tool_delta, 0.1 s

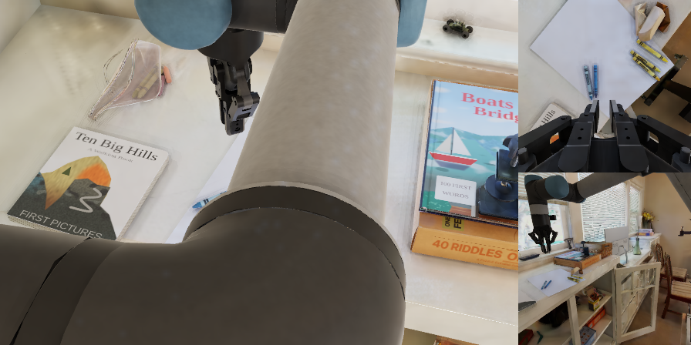R -34 555 590, 0 100 0, 34 0 -94, 14. Camera 750, 0 74 67, 100 0 0

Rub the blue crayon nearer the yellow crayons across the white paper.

R499490507499499500499
